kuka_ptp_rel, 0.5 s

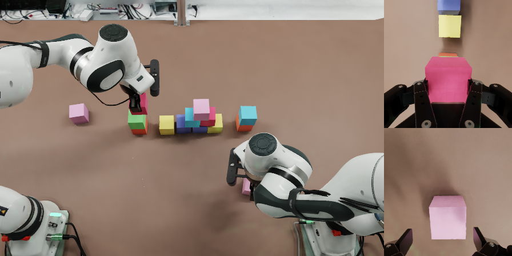R joints 32 -22 43 -168 23 141 -26, 104 -259 86, -5 -14 -99, 98 -20 -2, 88. L joints -19 0 -27 -129 0 129 43, 375 159 211, 0 -2 -100, -100 -4 0, 54. Camera -147 -18 1094, 43 -2 -90, -2 -100 1

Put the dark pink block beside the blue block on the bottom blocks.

R: PTP_REL {A1 -0.97, A2 -0.28, A3 1.06, A4 0.08, A5 0.72, A6 -0.15, A7 -0.60}
R: GRIP(88.4)
L: PTP_REL {A1 -7.94, A2 16.72, A3 1.84, A4 9.40, A5 10.11, A6 5.17, A7 -10.93}
L: GRIP(13.9)
